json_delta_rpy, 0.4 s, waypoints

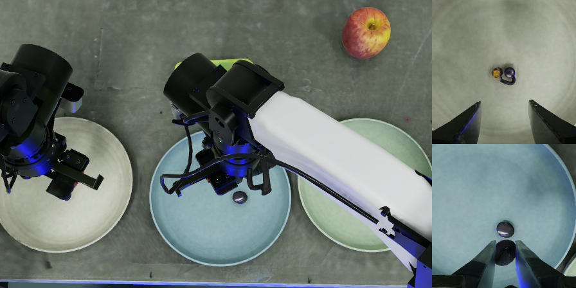R 265 -21 79, -1 -1 -100, 51 -86 0, 14. L 254 223 79, -2 0 -100, -41 -91 1, 36. Camera 26 6 866, 34 0 -94, 3 -100 1

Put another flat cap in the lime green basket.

{"right": {"position": {"x": -1.6, "y": -0.4, "z": 2.3}, "rotation": {"roll": 0.3, "pitch": 0.1, "yaw": -0.2}, "grip": 0.08}, "left": {"position": {"x": 0.4, "y": -0.3, "z": -0.5}, "rotation": {"roll": -0.1, "pitch": -0.5, "yaw": 0.6}}}
